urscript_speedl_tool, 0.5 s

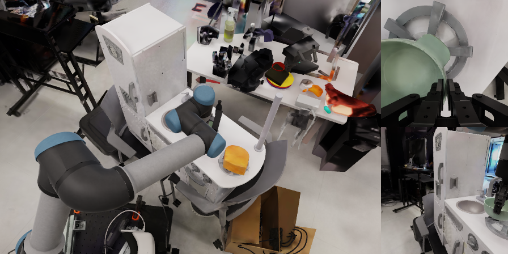R 25 954 643, -7 99 10, -27 7 -96, 5. Camera 1304, -1 81 58, 100 1 0

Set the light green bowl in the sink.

speedl(in_tool([-0.005, -0.004, -0.056, 0.00, 0.00, 0.00]), a=5)
rq_move(255)
